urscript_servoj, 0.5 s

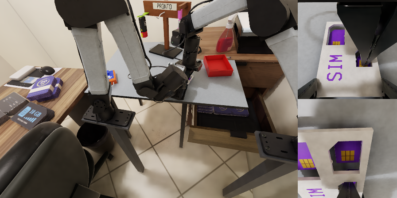R joints 48 136 107 -68 -13 65, 254 31 12, -25 6 -97, -31 -95 2, 0. L joints -68 103 21 37 -41 -34, 219 61 10, 80 -24 -54, -29 -96 0, 67. Camera -241 4 438, 62 29 -73, 28 -95 -14
servoj([0.8433, 2.3764, 1.8656, -1.1881, -0.2277, 1.1405]) # right
rq_move(255) # right
servoj([-1.1904, 1.8034, 0.3636, 0.6425, -0.7148, -0.5884]) # left
rq_move(81) # left

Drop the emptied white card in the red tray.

servoj([0.8409, 2.2923, 2.0203, -1.3682, -0.2175, 1.1304]) # right
rq_move(189) # left
